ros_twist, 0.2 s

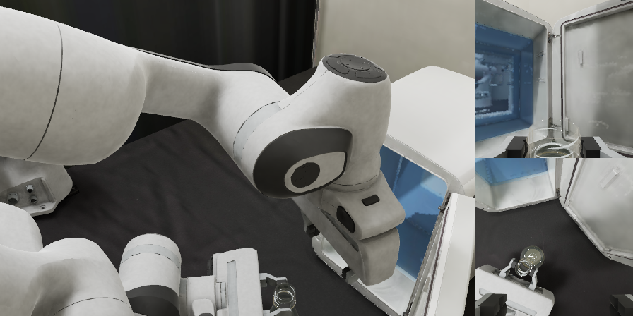R 333 -340 311, 2 0 -100, -1 -100 0, 78. L 313 -262 127, 91 -40 7, -40 -92 -2, 38. Camera -1 -727 858, 35 71 -62, 90 -44 0

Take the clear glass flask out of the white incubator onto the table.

right_twist: {linear: {x: 0.000, y: 0.000, z: 0.000}, angular: {x: 0.00, y: 0.00, z: 0.00}}
right_gripper: {position: 0.078}
left_twist: {linear: {x: 0.001, y: 0.003, z: -0.019}, angular: {x: -0.01, y: -0.01, z: 0.01}}
left_gripper: {position: 0.031}
